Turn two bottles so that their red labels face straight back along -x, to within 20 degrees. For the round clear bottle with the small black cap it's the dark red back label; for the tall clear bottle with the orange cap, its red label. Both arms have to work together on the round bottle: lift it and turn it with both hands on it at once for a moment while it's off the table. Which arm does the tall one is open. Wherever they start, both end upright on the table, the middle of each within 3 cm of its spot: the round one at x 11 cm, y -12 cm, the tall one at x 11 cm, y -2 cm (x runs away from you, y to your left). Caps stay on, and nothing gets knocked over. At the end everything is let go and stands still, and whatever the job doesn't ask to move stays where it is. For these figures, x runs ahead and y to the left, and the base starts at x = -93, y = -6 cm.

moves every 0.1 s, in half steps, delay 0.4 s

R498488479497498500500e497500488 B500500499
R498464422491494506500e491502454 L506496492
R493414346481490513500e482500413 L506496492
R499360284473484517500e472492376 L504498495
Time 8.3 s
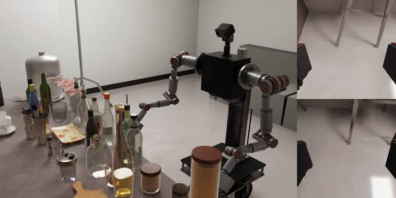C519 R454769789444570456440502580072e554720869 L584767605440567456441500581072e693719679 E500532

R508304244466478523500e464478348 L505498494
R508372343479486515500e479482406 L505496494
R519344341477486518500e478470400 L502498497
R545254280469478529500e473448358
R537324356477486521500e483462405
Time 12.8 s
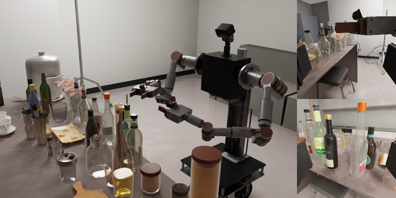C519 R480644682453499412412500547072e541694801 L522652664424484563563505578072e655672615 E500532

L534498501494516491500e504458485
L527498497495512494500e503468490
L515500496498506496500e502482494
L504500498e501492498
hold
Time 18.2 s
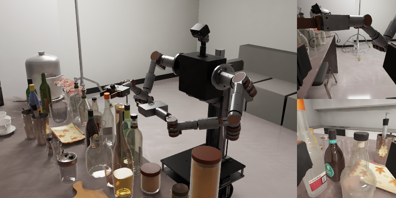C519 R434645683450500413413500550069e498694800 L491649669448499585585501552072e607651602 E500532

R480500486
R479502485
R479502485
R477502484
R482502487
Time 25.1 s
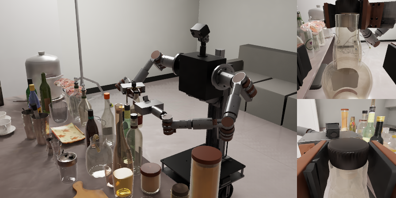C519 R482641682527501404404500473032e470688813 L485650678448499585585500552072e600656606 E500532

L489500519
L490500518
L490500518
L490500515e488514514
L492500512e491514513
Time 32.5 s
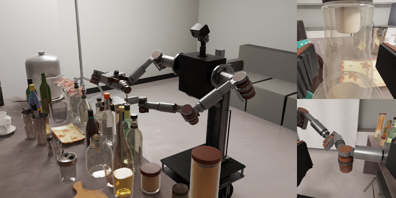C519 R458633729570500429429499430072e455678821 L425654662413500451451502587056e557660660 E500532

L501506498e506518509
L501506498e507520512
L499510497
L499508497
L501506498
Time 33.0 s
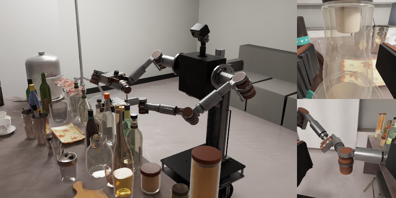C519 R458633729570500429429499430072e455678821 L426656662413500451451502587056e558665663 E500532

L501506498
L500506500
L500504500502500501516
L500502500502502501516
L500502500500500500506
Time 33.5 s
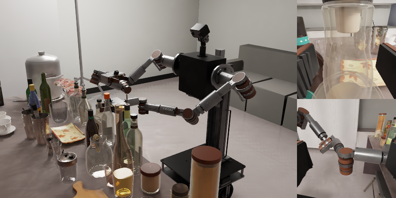C519 R458633729570500429429499430072e455678821 L425656662413500451451501587056e559667664 E500532

hold
hold
hold
hold
hold
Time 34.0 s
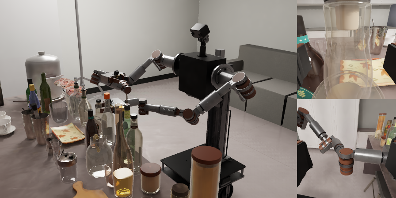C519 R458633729570500429429499430072e455678821 L425656662413499451451501587072e559667664 E500532

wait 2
L505484503e498496499
L520446516499494504500e493486503
L540408530499488504500e486474510
L553396543499488502500e481466514
L561400549500488500500e483464515
L557424544502492497500e485468514
L537454530502496497500e492480509
L513482513e497492505
L502498504
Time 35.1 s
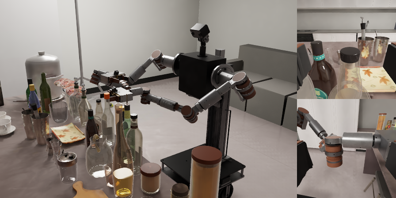C519 R458633729570500429429499430072e455678821 L435639667418498443443500582072e556663666 E500532

hold
hold
hold
L510490468506490495500e496486499
L534480404520472477500e486458500
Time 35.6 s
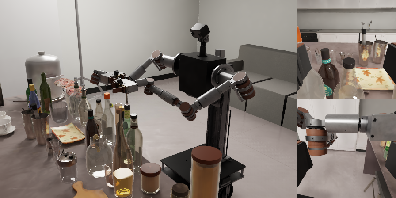C519 R458633729570500429429499430072e455678821 L442630672420500440440500580072e554657668 E500532

L555478380534464465500e483436500
L548484419532476471500e486446503
L519490472513492487500e494476501
L502496497
hold
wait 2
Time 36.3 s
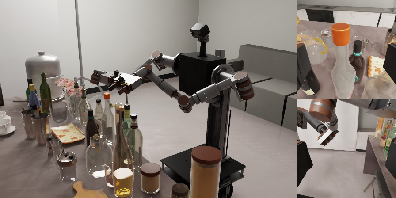C519 R458633729570500429429499430072e455678821 L451626653436528428425500566072e551648668 E500532

L495502489499500502490
L489502480501500503490
L488504475500500500492
L486504474500500500494
L485504475
L487506477
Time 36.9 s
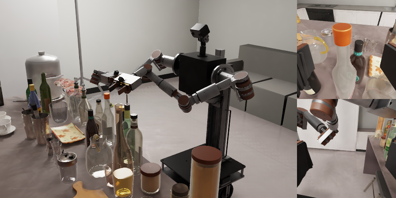C519 R458633729570500429429499430072e455678821 L451627652436528428425500566064e551648668 E500532

L493502485e501488484
L492504487e500486486
L487502484
L488506482
L491504484
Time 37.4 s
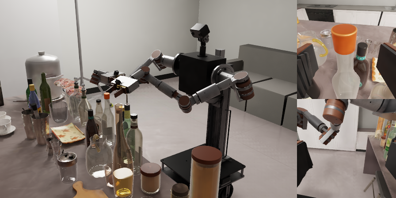C519 R458633729570500429429499430072e455678821 L447629646436528428425501566058e552647665 E500532

L490504486
L491504489
L491504489
L492504490
L494502491
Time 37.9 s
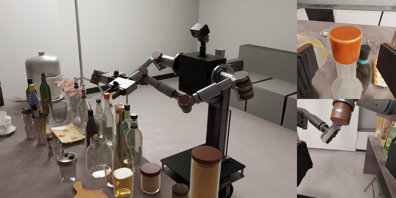C519 R458633729570500429429499430072e455678821 L444630642436528428425501566058e552645663 E500532

L494502491
L496502495500500500490
L499500497500500500490
L501500498500500500481
L500500500500500500481
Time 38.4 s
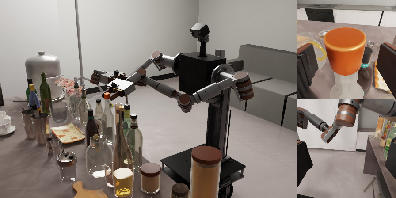C519 R458633729570500429429499430072e455678821 L442631640436528428425501566058e552644663 E500532

L500500500500500500481
L500500500500500500481
L500500500500500500481
L500500500500500500490
L500500500500500500490
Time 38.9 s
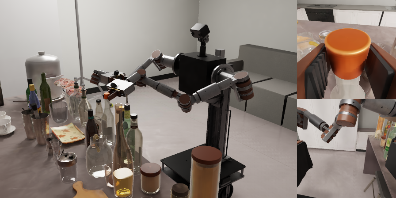C519 R458633729570500429429499430072e455678821 L441631639436528428425501566032e552644662 E500532

L503488502500500500490
L504476505
L504470505
L502480504
L502492501
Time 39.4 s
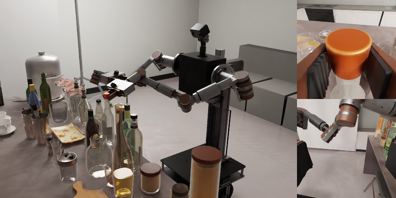C519 R458633729570500429429499430072e455678821 L442631639437528428425501566031e552644662 E500532

hold
hold
hold
hold
L499500502500516500490
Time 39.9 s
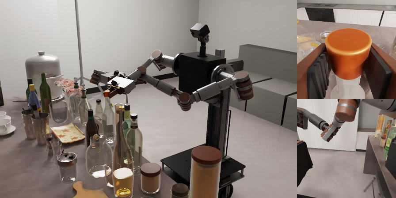C519 R458633729570500429429499430072e455678821 L442628639437529428425501566031e552642662 E500532

L498500503500532500490
L501502498500536500490
L501502498500536500490
L501504498500534500490
L501504498500536500490
L501502498500538500490e533530455
L502502497500534500490e530524463
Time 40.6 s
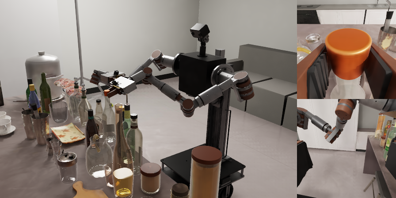C519 R458633729570500429429499430072e455678822 L442628641422529445443501582031e556649652 E500532

L503502499503536499490
L503502499501536498490
L501498498500536500490
L501500498502536501490
L504500498502536501490e528484459
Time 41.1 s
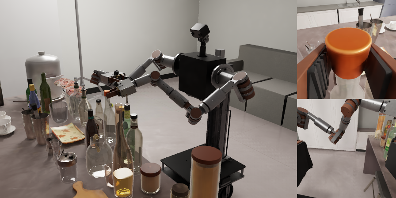C519 R458633729570500429429499430072e455678822 L441629643408530476475501597031e565655638 E500532

L504500498500534500490e523478467
L502498501503534499490
L502496497503536499490
L502494497500536500490
L501494496500534500490e483466510
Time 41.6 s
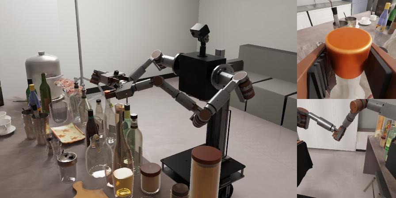C519 R458633729570500429429499430072e455678822 L442630643405530510511501599031e573652625 E500532

L499498497502518501490e484490516
L499494504
L500504500
L500506500
L500504500
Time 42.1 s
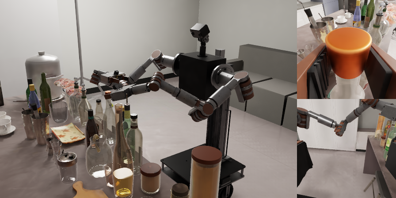C519 R458633729570500429429499430072e455678822 L443630643413531539541502591031e575643621 E500532

L500506500
L500506500e494514513
L500506500e493516514
L499504502
L500504500
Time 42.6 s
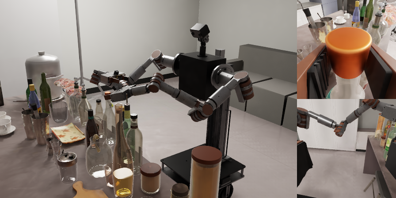C519 R458633729570500429429499430072e455678822 L443631643413530540542500591031e574644622 E500532

L500506500
hold
L500502500500500500527
L500500500500500500527
L500500500500500500511
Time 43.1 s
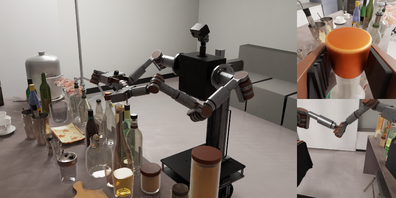C519 R458633729570500429429499430072e455678822 L443632643413530540542500591031e573646624 E500532

Le495506507
hold
hold
hold
hold
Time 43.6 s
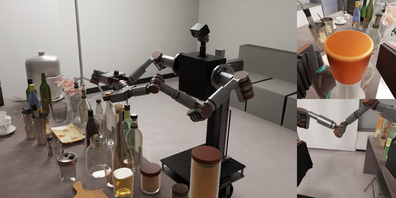C519 R458633729570500429429499430072e455678822 L442631643413529540542500591058e573646624 E500532

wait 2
L513496495e505506496
L548484479503502499500e522520486
L586470462e536534476
L606466447e546540471
L603474444497498501500e544536474
L570484461e530522484
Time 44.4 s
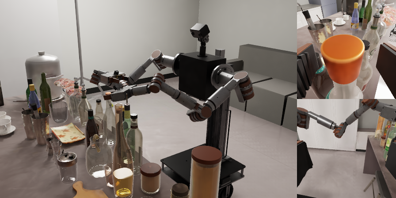C519 R458633729570500429429499430072e455678822 L445630643413529541543501590058e574648624 E500532

L526494484e512508493
L503500495
hold
hold
hold
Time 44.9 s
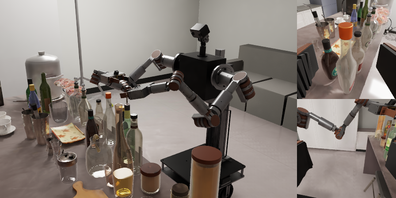C519 R458633729570500429429499430072e454678821 L467623631413529541543501590058e583656618 E500532

hold
hold
hold
hold
hold
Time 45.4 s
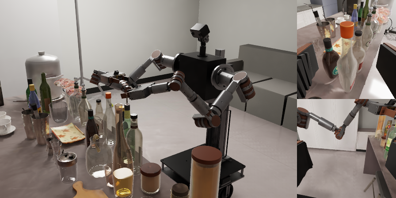C519 R458633729570500429429499430072e454678821 L468623631413529540542501591058e584656618 E500532

hold
hold
hold
hold
hold
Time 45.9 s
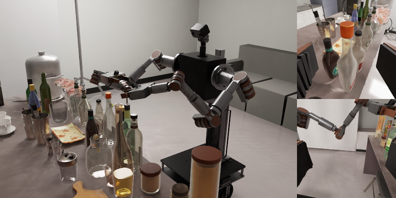C519 R458633729570500429429499430072e454678821 L468623631413529540542501591058e584656618 E500532

done
